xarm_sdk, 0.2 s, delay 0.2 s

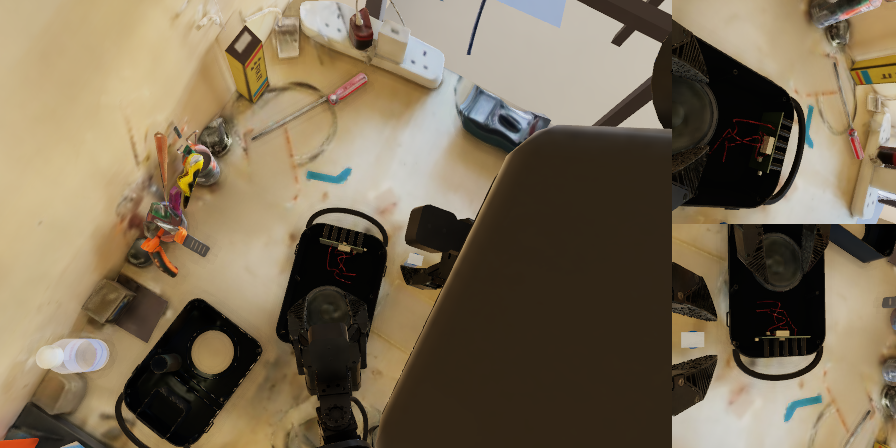R 132 -131 113, 45 12 -89, 26 -97 0, 33. L 213 -18 47, 43 -61 -66, -82 -58 0, 59. Camera 167 32 995, 9 -17 -98, -87 -50 0
right.set_servo_cartesian([132.1, -130.7, 112.6, -179.8, -27.6, 15.0])
right.set_gripper_position(300)
left.set_servo_cartesian([213.0, -17.6, 46.9, -179.6, -48.4, -55.1])
left.set_gripper_position(534)

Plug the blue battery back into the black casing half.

right.set_servo_cartesian([120.4, -134.5, 99.2, -180.3, -26.9, 15.5])
right.set_gripper_position(326)
left.set_gripper_position(528)
